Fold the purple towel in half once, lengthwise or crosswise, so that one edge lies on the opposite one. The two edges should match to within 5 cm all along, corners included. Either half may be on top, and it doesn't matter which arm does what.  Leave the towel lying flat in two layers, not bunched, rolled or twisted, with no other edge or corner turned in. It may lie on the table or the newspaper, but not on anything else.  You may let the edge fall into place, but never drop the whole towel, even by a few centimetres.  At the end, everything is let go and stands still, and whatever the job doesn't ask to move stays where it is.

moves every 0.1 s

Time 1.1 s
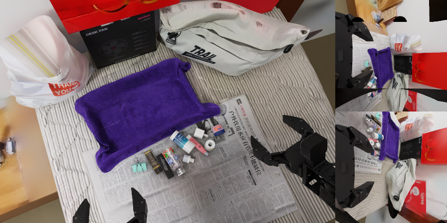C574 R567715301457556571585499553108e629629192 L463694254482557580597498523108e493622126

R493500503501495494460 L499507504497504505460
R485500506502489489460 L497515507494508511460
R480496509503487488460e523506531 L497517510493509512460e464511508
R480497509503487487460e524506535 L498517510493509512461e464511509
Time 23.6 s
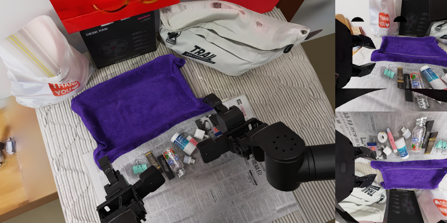C574 R530728317473579554464439571057e620642264 L455729272462574555542567439057e453644168

R497511508500501500494 L493510508500500500494
R497511509501501500488 L488509509500500501488
R498508509501501500488 L491508508500500500488
R498507506500500500488 L493507506500500501491
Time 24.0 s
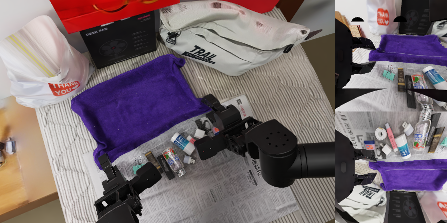C574 R530733320473579555465439571045e617643264 L452733274463575555542567438045e453645170

R498505506501500500492 L495506505
R498505505 L496506504
R497506503 L496506503
R498506505 L496506503
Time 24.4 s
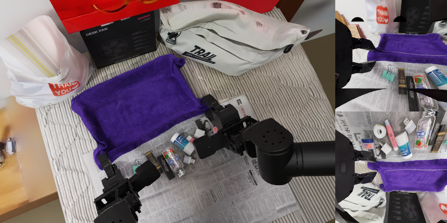C574 R529735321473579555465439571039e616643264 L451735276462574555541567438042e454646172

R498505505 L495505504
R499502503 L497502503
R498500502 L497500501
R499499501 L498499501
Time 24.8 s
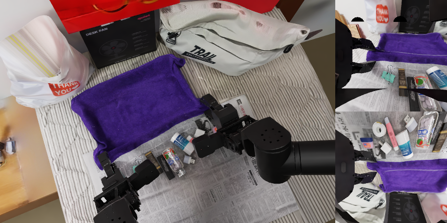C574 R529736322473579555465439571039e615643264 L451736276462574555541567438042e454646172

L498499501
hold
hold
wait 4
R499500501500501501494 L499500499500500500494
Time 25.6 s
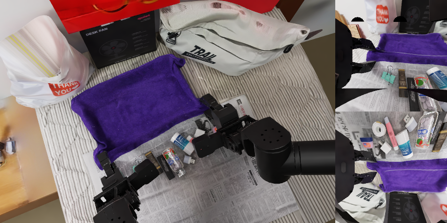C574 R529736322473579555465438571039e615643264 L450736277462574555541567438042e454646172

R499500501500501501494 L499500499500500500494
R500501499500500500488 L500500499500500500488
R501502498500500499488 L501501499500500500488
R500502498500500500488 L501501499500500499488
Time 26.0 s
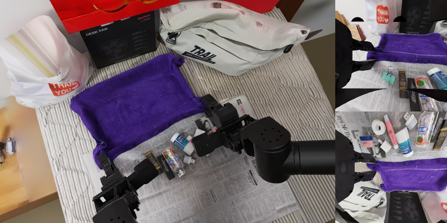C574 R529736323473578556466438570027e615644264 L450736277462574555542567439029e454646172

R500501498499499500488 L501501499500500499488
R501502498499500500488 L501500499500501500488
R501502498500500499488 L501500499500501500488
R501502498500500499488 L500500499500500500488
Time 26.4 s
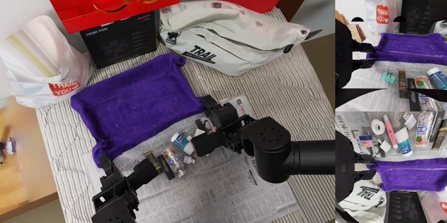C574 R528735323473578556466438570021e615644264 L450736277463574556542567439021e454646172

R502503498499500499494 L501501499500500500489
R502503498499500500494 L501501499500500500494
R502503498499500500494 L501501499500500500494
R502503498499500499504 L501501499500500500494
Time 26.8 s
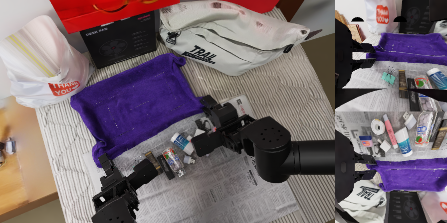C574 R528735323473578556466438571021e615644264 L450736277463574556542567439020e454646172

R502503498 L501501499500500500504
R502502498
R502503498
R502503498
R502503498
R502503498
R502503498
R502503498
R502502498
R502502498
R501502498
R501502498
R502502498
R502502498
R501502498
R501502498
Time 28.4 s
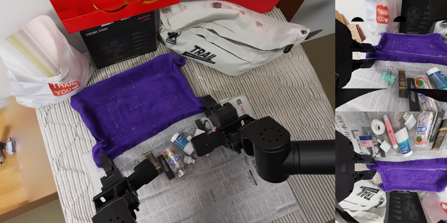C574 R528735323473578556466438571021e615643264 L450736277463574556542567439020e454646172

R501485498500503500500 L501482500500497500500
R500468497500506500500 L502465500500494500500
R502458492495504498500 L506456495495496497500
R505456488490501495500 L509456490490499494504
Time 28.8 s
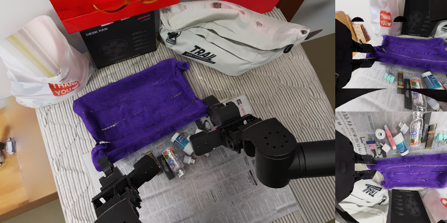C574 R530727319479582553468443576019e616642265 L452727274461578549547563437017e452645172

R503459493489499493504 L508460494489501493500
R501466495487499493500 L508468496487501491504
R499476500486499492500 L504478500486501491500e482491525
R498483503486499492504 L501484504487501492500e489494524
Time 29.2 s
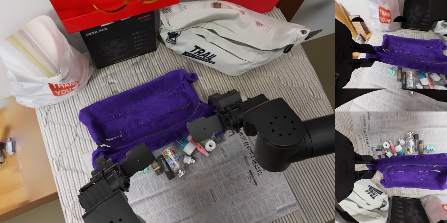C574 R533715314491595530461469587017e612634280 L455715269474592529554538425015e441639183

R496489507487500492500e481488520 L499493504486500491504
R495492507486500492500e479491516 L496494507485500491500
R494495509486500492500 L493495510485500492500
R492494514486500492500 L492495513486500492500
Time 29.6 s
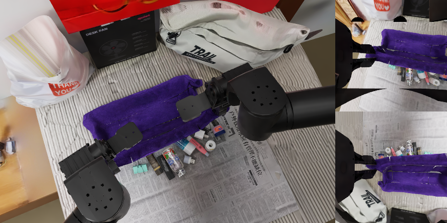C574 R533714314503599510458492591017e605630287 L455714270486599509557515419015e437637193

R491493515490500494500 L493495513489500494500e499496525
R492493514495500497500 L493495512494500497500
R493495510496500498500 L495496510496500497500
R494496508495500497500 L496496508495500497500
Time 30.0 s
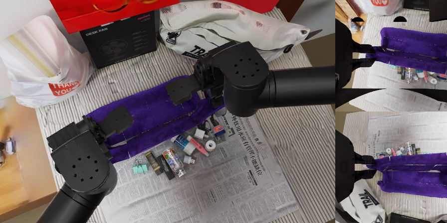C574 R531713318511599497459508591017e597626292 L453713273494600495557499418015e437635201

R494496509495500497500 L496495509495500497500
R494496509496500498500 L496496509495500497500e494489518
R495497506 L497497506e494490512
R496497502 L497497504
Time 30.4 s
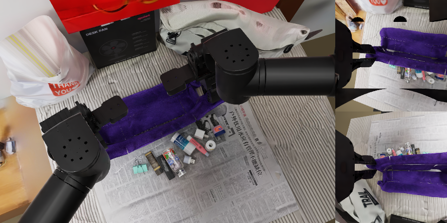C574 R530712320514599492459513590017e593624294 L451712276497599489557493418014e436632207

R497498500
R497498501
R498498501
R498499501
R498499500
R498499500
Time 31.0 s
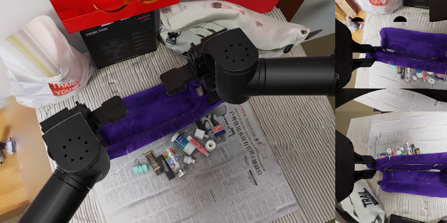C574 R529712321514599492459513590017e593624294 L451712276497599489557493418014e436632207

R498499500
R498499500
R498499501
R498499501
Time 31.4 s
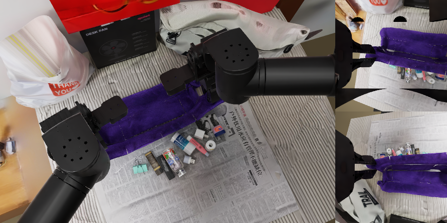C574 R529712320514599492459513590017e593624294 L451712276497599489557493418014e435632207

hold
hold
hold
hold
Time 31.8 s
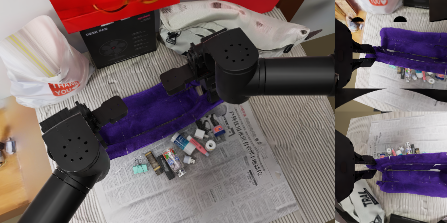C574 R529712321514599492459513590017e593624294 L451712276497599489557493418014e435632207

hold
hold
hold
hold
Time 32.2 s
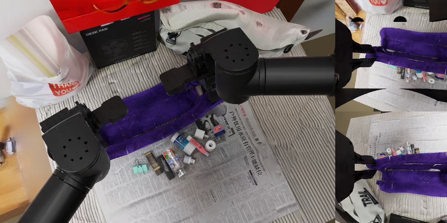C574 R529711321514599492459513590017e592623294 L451712276497599489557493418014e436632207

hold
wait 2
R493499511495500497500 L493499513495500498500
R487498522490500494500 L486498525490500495500
R490496521494501496500 L486497522494499497500
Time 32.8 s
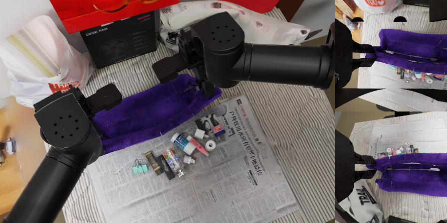C574 R526711325518597484459522589017e583621295 L448711281501598482557484419014e437630215

R490501520497501498500 L486503519497499498500
R490507518497500498500 L487508520497500498500e505488527
R490506520498501498500 L486506522e506486529
R492503512e472488497 L490504513498500500500
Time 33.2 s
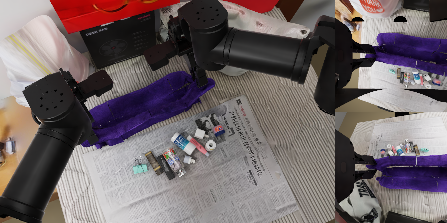C574 R522713332520596480460527588016e571618293 L444713289503598478556480420014e439627224

R495505510501501500500e484492499 L493505510499500500500
R496506510503500500500 L494507510501500501500
R498507508503500501500 L494507509
R498506506 L495506507
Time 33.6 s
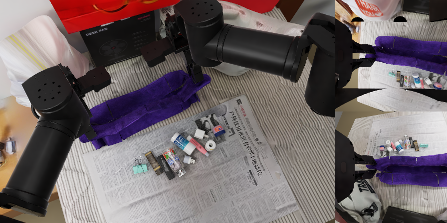C574 R520715336518597483460523589016e566616292 L442716293503598479556481419014e442626228

R499506504501500500500 L495504506501499501500
R499505504502500500500 L495504506
R499505504 L495504506
R499505504501500501500 L496503506
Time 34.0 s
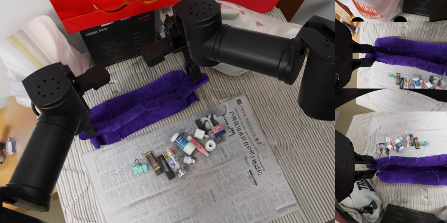C574 R518717338517597485459521589016e563615291 L441718295502598479556482419014e444626230

R500504503 L496502505501499501500e500495505
R501503501 L497501503e498496502
R501502499 L496500501
L497500500
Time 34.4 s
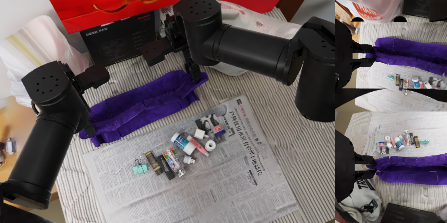C574 R518718339517598486459520589016e562615290 L440718296502598480557483420014e444625231

L497500500
L497500500
L497500500
L497500500
L498500500
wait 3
R501500499501500500540 L499500500500500500540
R500500500501500500540 L499500500500500500540
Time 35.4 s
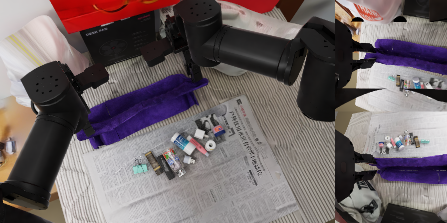C574 R518718338517598486459520589034e562616291 L440718296501598481557483420031e444625231

R499500500500500500540e498500499 L501500500500500499540
R500499502500500500537 L501500500500500499540
R499499501500500500526 L501500500500500499528
R499499501500500500515 L502500500500500499517
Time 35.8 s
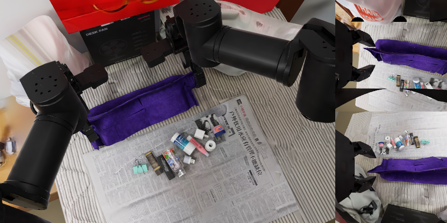C574 R519718338517597486459520589077e562616290 L439718296501598481557484419076e444625231

R499498502501500500506 L502500500500500499506
R499498502 L503500500
R500499502 L503501500
R501499502 L503501499
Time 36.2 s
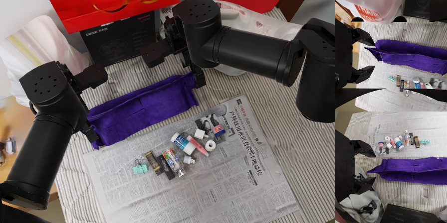C574 R518718338517598486459520589080e564616291 L439718296501598481557484419080e443625230

R500499502 L503500499
R501489500504499504500 L504490497504501501500
R502479497508498507500 L506481495509503502500
R506477490511496510500e574509518 L512480489512504502500
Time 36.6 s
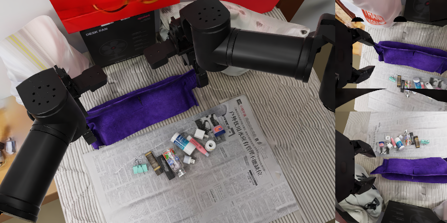C574 R519713338512599494457511590080e576618295 L439713295498599490556493418080e437625223

R508479483511495511500e568508509 L517483484512504502500
R513485474509495509500 L521488476511505502500
R514489474508497508500 L522491474510504502500
R510493479505498506500 L518495479506503500500
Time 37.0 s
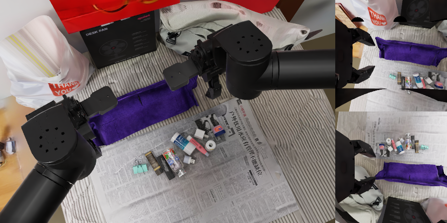C574 R524708329500600506452494588080e599621295 L444708287493600506552509415080e430626207

R508496483504498504500 L516498483504503499500
R508497487504499503500 L512499484504501500500
R508498487503499503500 L513500484503501500500
R506499490503499502500 L511500487
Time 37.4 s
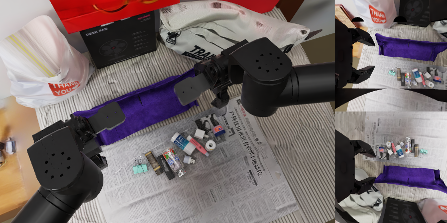C574 R527707323495599511451488586080e607623293 L448707281492599511551514415080e429627199

R505499492502499502500 L508500490501501500500
R504498494 L507500492502501500500
R505498495502500502500 L507501492
R503497496503500502500 L507501492501501500500
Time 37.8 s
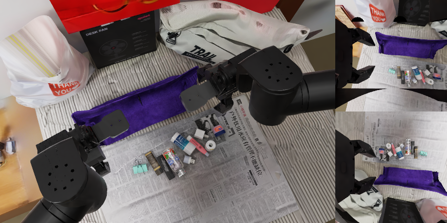C574 R529707320493599513451485586080e610623292 L450707278491599514550516415080e428627196

R504499494 L506500493
R503499497502500501500 L507501493501501499500
R502499500 L505501495
L504501497
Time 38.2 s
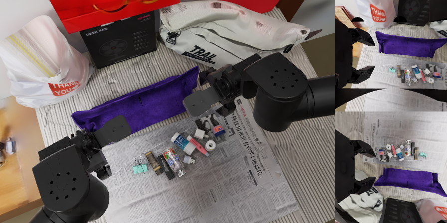C574 R530707318492599515451483585080e612624291 L451706277491598516549518415080e428627194

R500498502 L503501499
R500498502 L503501498
L503501498
L503501499
L503501499
L503501499
L503501499
L503501499
L503501499
L502501499
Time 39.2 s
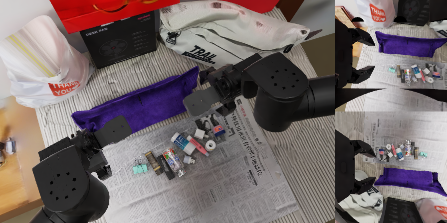C574 R530707319492598515451483585080e612624291 L451707276491598516549518415080e428627194

hold
hold
hold
hold
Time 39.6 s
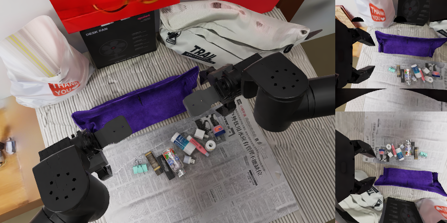C574 R530706319492598515451483585080e612624291 L451707276492598515549518415080e428627194

hold
hold
hold
hold
